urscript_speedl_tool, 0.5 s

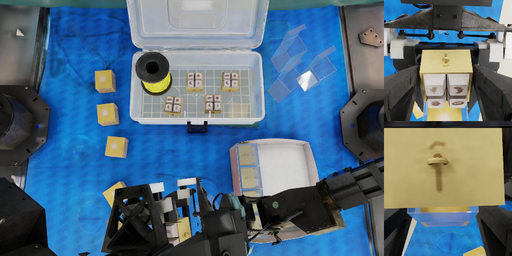R -73 458 -77, -99 1 -12, -12 -1 99, 51. L -23 383 -72, 33 94 6, 15 1 -99, 41. Camera 678, 0 98 20, 100 0 0

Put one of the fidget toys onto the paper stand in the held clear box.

speedl(in_tool([0.000, 0.000, 0.000, 0.00, 0.00, 0.00]), a=5) # right
rq_move(93) # right
speedl(in_tool([-0.046, -0.003, 0.016, -0.02, -0.06, 0.04]), a=5) # left
rq_move(131) # left
